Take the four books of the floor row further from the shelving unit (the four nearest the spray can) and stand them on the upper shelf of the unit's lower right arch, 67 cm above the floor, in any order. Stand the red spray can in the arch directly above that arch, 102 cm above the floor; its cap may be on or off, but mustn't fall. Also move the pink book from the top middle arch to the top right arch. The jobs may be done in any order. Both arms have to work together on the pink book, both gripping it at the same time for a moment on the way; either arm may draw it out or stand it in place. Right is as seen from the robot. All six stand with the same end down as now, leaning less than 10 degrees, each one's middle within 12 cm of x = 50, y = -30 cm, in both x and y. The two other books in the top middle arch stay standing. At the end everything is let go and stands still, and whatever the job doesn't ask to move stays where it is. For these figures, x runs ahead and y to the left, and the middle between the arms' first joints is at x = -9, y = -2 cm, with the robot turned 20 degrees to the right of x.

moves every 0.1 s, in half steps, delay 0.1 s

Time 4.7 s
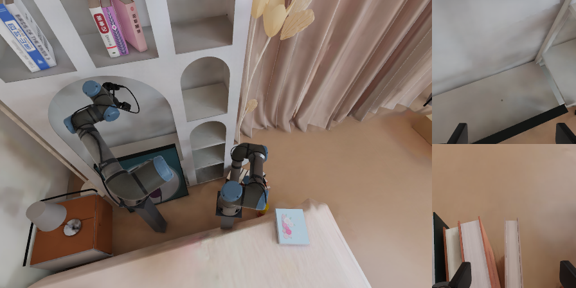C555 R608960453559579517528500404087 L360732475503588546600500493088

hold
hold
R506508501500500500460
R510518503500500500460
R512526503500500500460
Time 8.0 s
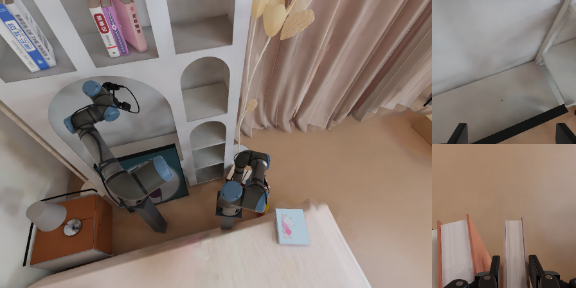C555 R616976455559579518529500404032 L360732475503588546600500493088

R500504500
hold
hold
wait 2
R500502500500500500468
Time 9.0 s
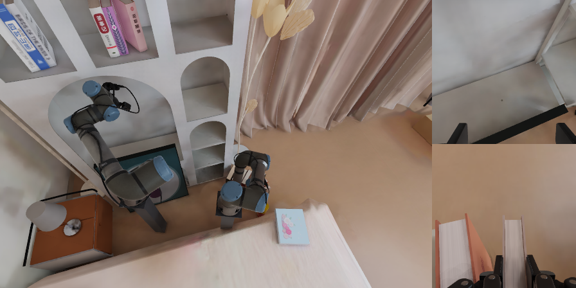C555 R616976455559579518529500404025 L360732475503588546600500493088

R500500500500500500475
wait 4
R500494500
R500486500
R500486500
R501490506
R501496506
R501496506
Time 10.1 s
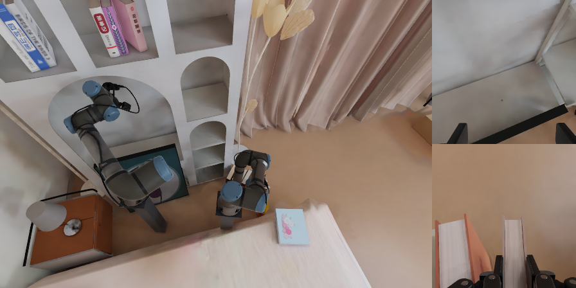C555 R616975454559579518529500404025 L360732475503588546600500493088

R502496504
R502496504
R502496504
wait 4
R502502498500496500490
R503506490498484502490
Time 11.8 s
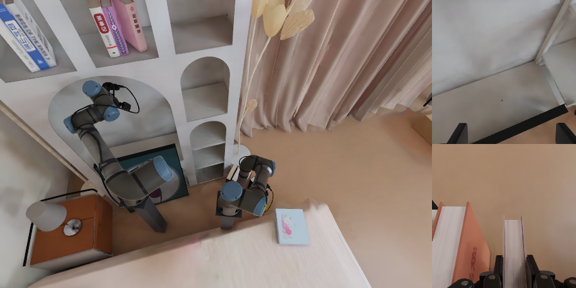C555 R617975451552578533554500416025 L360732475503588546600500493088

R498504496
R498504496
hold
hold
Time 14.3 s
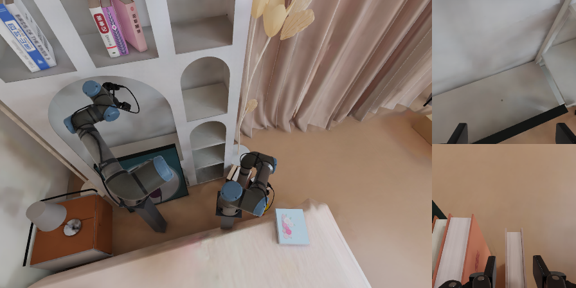C555 R617967450553578533554499416041 L360732475503588546600500493088

R487482508518496464500
R478470497526496453500
R472460481530500453500
R474460467529502461500
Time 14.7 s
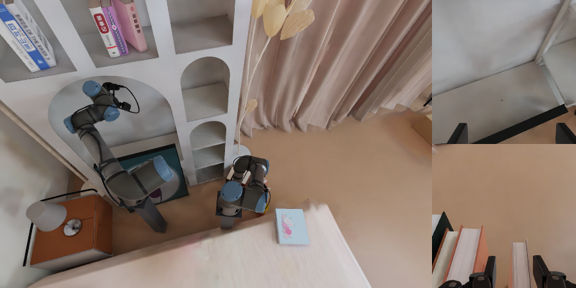C555 R615963451568560543555498416041 L360732475503588546600500493088

R484470470521502474500
R492486481509500489500
R499498494
hold
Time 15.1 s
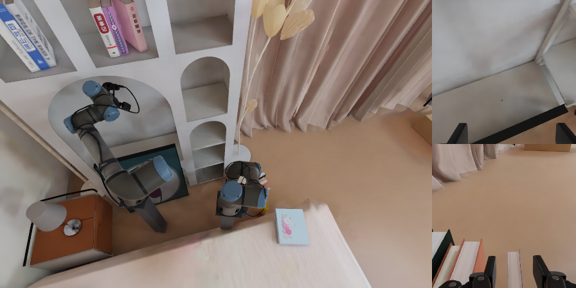C555 R612958447576544548554500416041 L360732475503588546600500493088

hold
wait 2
R500512498
R498522498
R498530496
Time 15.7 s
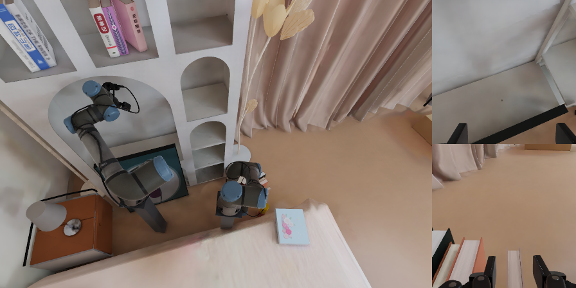C555 R612959447576544549554500416041 L360732475503588546600500493088

R498530496500502500500
R498520496
R498520496
R498520496
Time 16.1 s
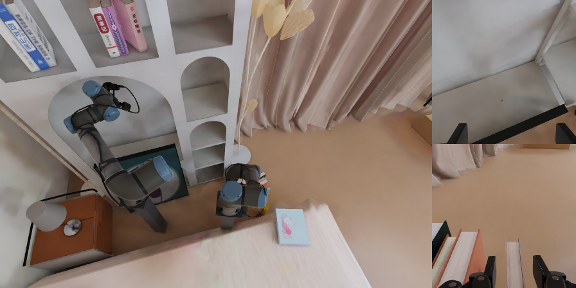C555 R612964447576544548553500415041 L360732475503588546600500493088

R500522498
R500518498
R500518498
R498518496
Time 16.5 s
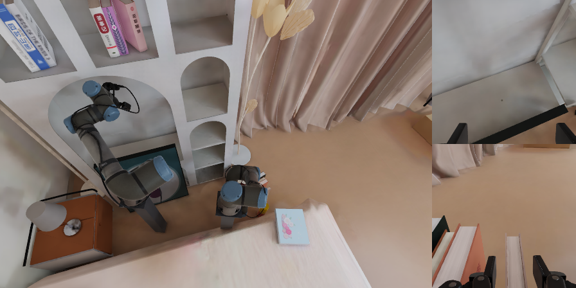C555 R612967447576544548553500415041 L360732475503588546600500493088

R498516496
R500514498
R500512498
R500512498
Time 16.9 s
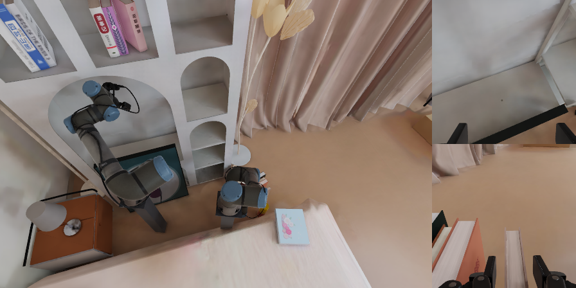C555 R612970447576544548553500415041 L360732475503588546600500493088

R498512496
R498510498
R500510498
R500506498
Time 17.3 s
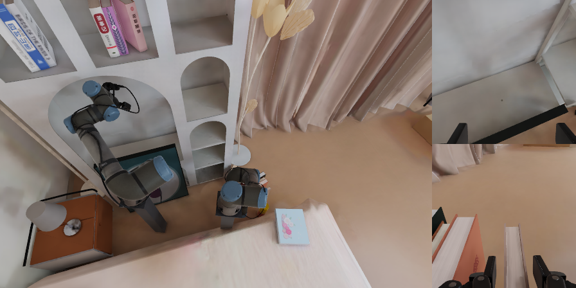C555 R612971446576544548553500415041 L360732475503588546600500493088

R500508498
R498506498
R498508498
R498506498
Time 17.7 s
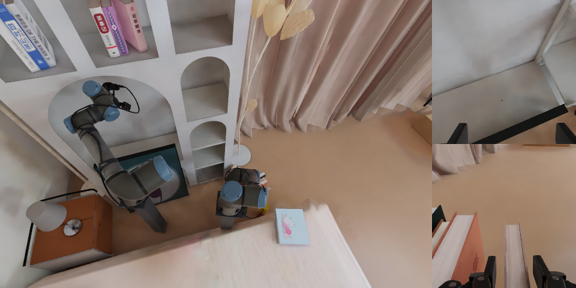C555 R612973447576544548553500415041 L360732475503588546600500493088

R500506498
R500506498
R500508498
R498508496
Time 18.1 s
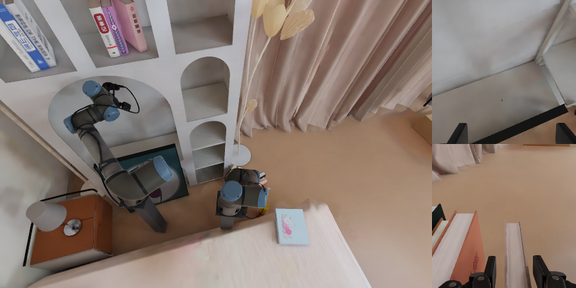C555 R612973447576544548553500415041 L360732475503588546600500493088

R498506498
R500506498
R500506498
R500506496
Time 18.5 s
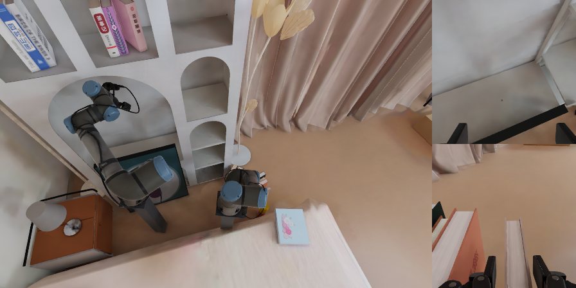C555 R612974447576544548553500415041 L360732475503588546600500493088

R498504496
hold
hold
hold
R500500498500500500460
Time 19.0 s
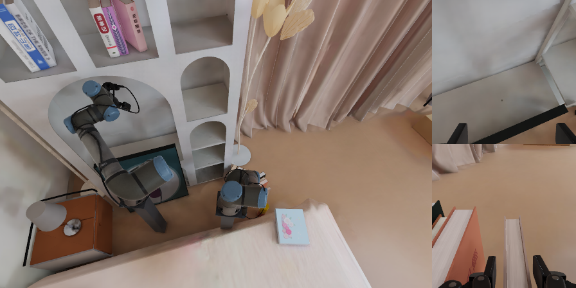C555 R612975446576544548553500415041 L360732475503588546600500493088

R500500500500500500460
R500500500500500500461
R500500500500500500475
R500500500500500500475
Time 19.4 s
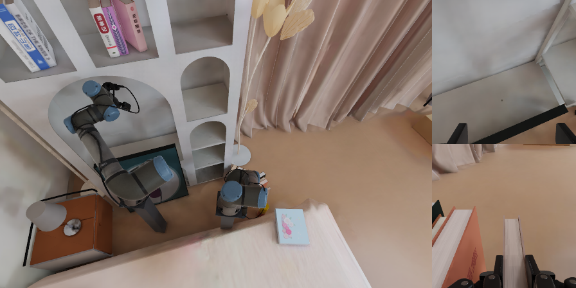C555 R612975446576544548553500415025 L360732475503588546600500493088

R500500500500500500475
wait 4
R500490500
R500482500
R500472502
R502472504
R500470504
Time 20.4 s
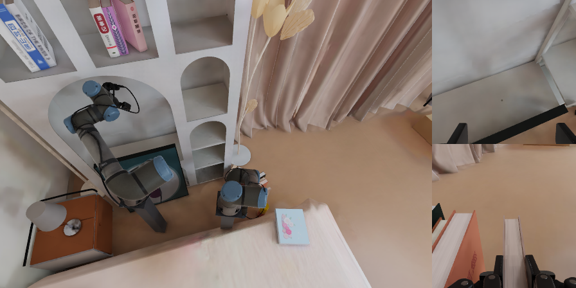C555 R612972446576544548553499415025 L360732475503588546600500493088

R502470504
R500470504
R502470504
R500482504
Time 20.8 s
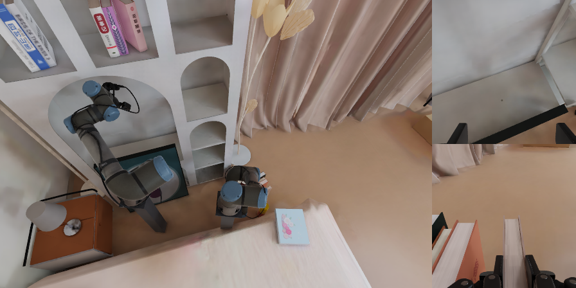C555 R612967446576544548553499416025 L360732475503588546600500493088

R502490504
R502498504
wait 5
R500494504
R501482508500502500490
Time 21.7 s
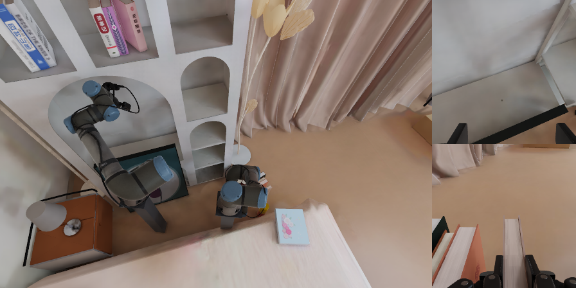C555 R612966446576544548553500415025 L360732475503588546600500493088

R502466514498504502490
R504448521496506503490
R503430525493508505490
R503410527493508507490
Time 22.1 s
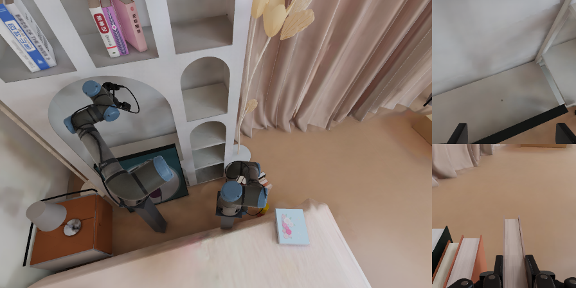C555 R612959449577546545551499414025 L360732475503588546600500493088

R503390523493510507490
R504374517493510507490
R503362506491512505490
R500350496491512505490
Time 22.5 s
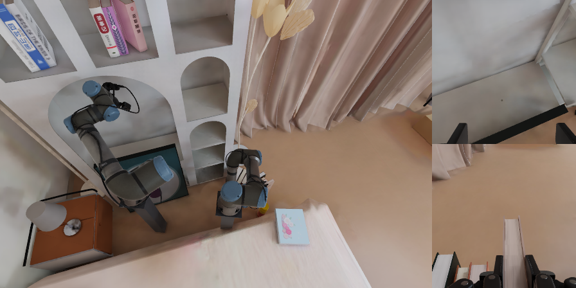C555 R613938452577551538546497411025 L360732475503588546600500493088

R498342486492514503490
R499338474494512503490
R498340466494512503490
R499346458492510503490
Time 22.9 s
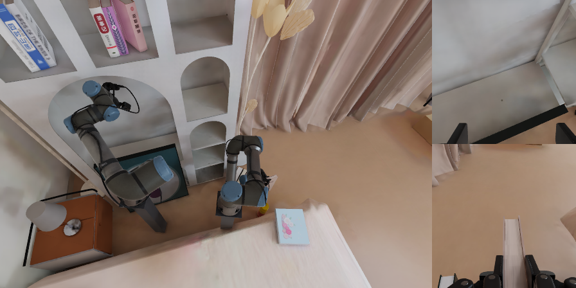C555 R613910449578555529539493408025 L360732475503588546600500493088

R498358453492510501490
R498376453494508501490
R497398455496508500490
R498422466496506500490
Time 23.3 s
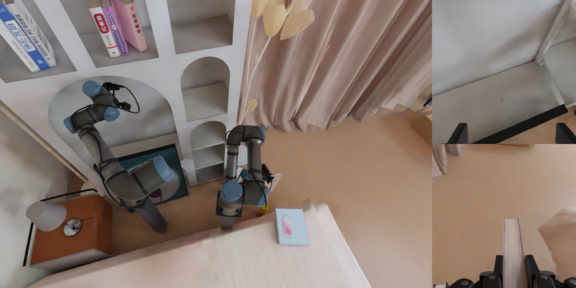C555 R612885441579557522533490406025 L360732475503588546600500493088

R499452478
R499478490
R500496496
hold
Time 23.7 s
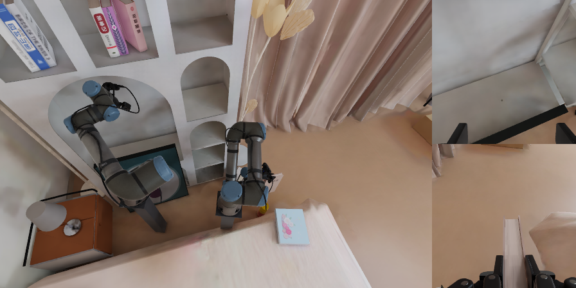C555 R612876437580557520531488406025 L360732475503588546600500493088

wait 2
R495498507500498502490
R480494530499490506490
R456486563499476512490
R428476596496462518490
R401462621497450522490
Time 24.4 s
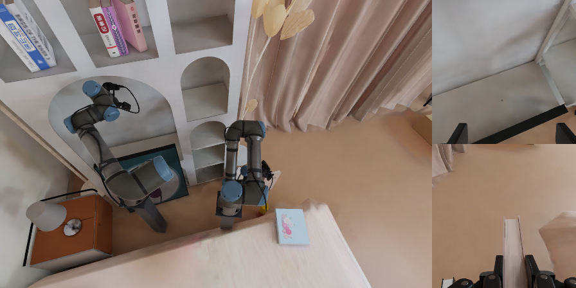C555 R607875445575561526541490409025 L360732475503588546600500493088

R371446635497438524490
R344428640499426522490
R316408635502416520490
R296390620506408517490
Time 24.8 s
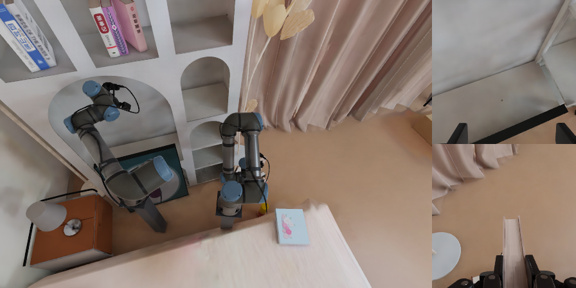C555 R583864469549571551574497433025 L360732475503588546600500493088

R279372598510404515490
R272358569517402510490
R272348537521402509490
R282348506526404505490
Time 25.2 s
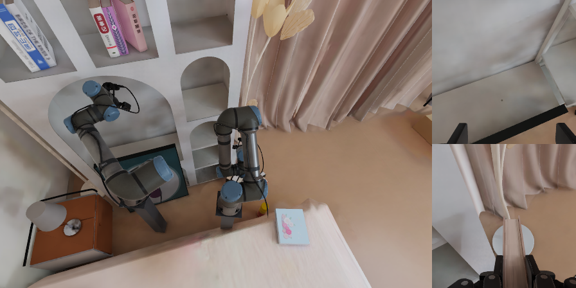C555 R543841486503568573599508489025 L360732475503588546600500493088

R299350480528410503490
R322362458530420502490
R349376446530430502490
R382398443526442501490
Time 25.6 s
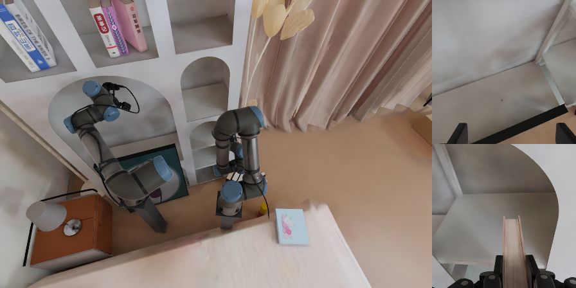C555 R507814482460554574590506544025 L360732475503588546600500493088

R415424451520458500490
R450454468512474501490
R478482485506490501490
R495496495
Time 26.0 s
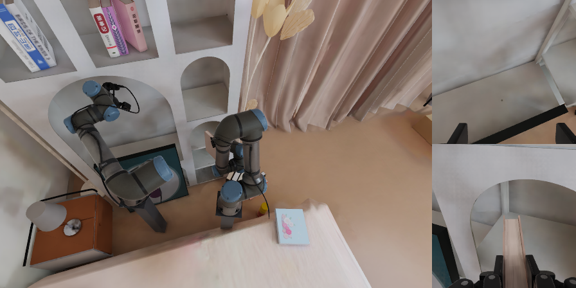C555 R493801475442546567576500565025 L360732475503588546600500493088

hold
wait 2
R497502506
R491506521500504498490
R480514546500512498490
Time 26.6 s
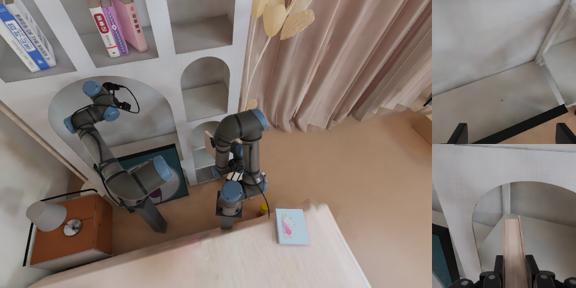C555 R492801475442545568576500565025 L360732475503588546600500493088

R468520567500520498490
R456520579502524498490
R448518582504528498490
R440516579508530501490
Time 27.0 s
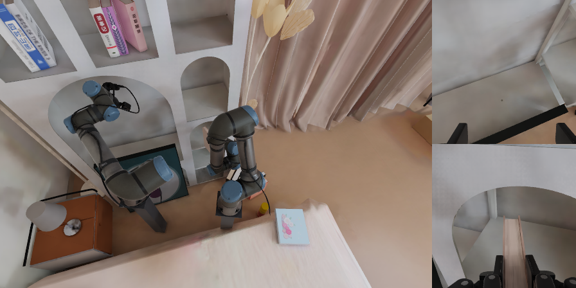C555 R486804487452546575583498555025 L360732475503588546600500493088

R433514570509530505490
R431510558509528507490
R434506544509526507490
R444502531509524507490
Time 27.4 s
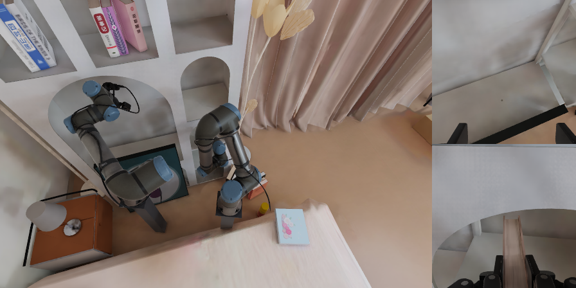C555 R474807499465540585592498539025 L360732475503588546600500493088

R455502521509518507490
R471500511505512505490
R487500505
hold
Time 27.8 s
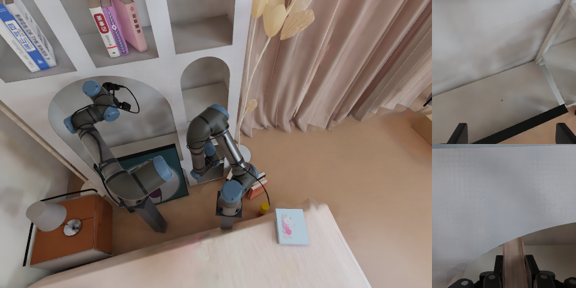C555 R467807503473535590596500528025 L360732475503588546600500493088

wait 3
R500504500
R500512500
R500514500
R500514500
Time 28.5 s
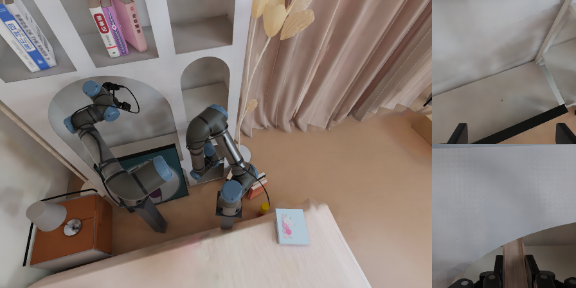C555 R467807503474534590596500528025 L360732475503588546600500493088

R500514498
R500514498
R500514498
R500514498
R500514498
R500514498
R500514498
R502514496
R502514496
R502514496
R500514498
R500514498
R500514498
R502506496496498498514
R502498496496498498510
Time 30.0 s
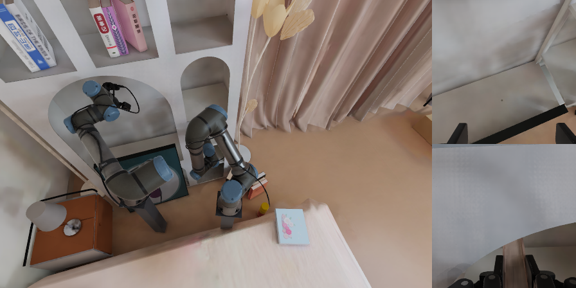C555 R466807503473533591596501528025 L360732475503588546600500493088

R500498496498498498510
R500496500
hold
hold
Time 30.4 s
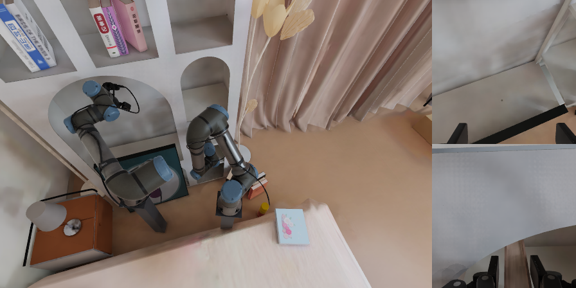C555 R466806503473534590596500529035 L360732475503588546600500493088

hold
R503544478490498497500
R515630429471496490500
R530696383454494484500
R536674387458494485500
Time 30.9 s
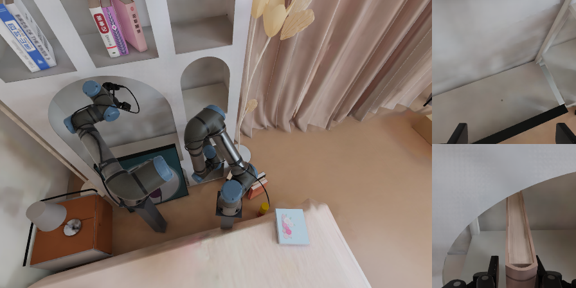C555 R468820496473544585595500530035 L360732475503588546600500493088

R524588438477496493500
R508522481494500499500
hold
hold
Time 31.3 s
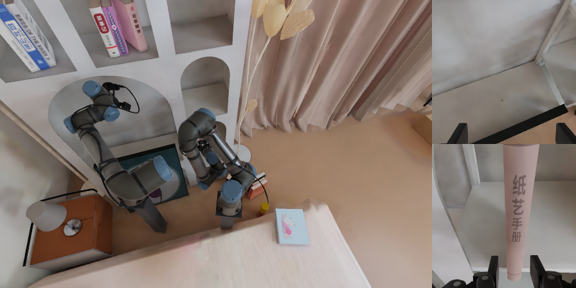C555 R472836485474557578595500532035 L360732475503588546600500493088

hold
hold
R500502500500500500465
R500502500500500500465
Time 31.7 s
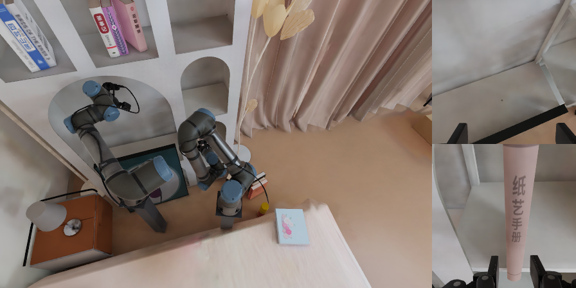C555 R472836485474557578595500532034 L360732475503588546600500493088

R500500500500500500466
R500500500500500500483
hold
hold
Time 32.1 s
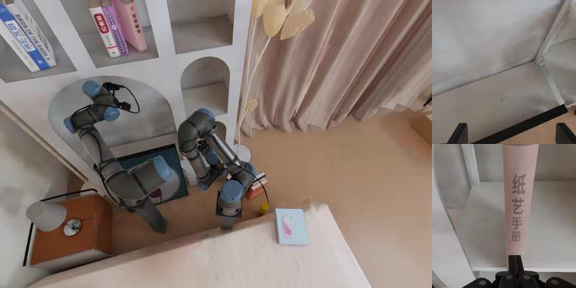C555 R472836484474557578595500532000 L360732475503588546600500493088

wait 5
R499504510
R498510520
R497510528
R494510530500502500500
R492504529
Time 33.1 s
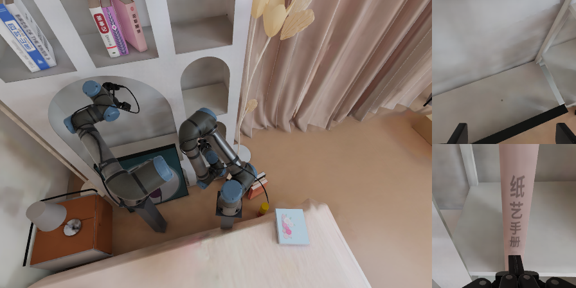C555 R471838488474557578595500532000 L360732475503588546600500493088

R490502529
R492498529
R490500531502502500500
R490498531
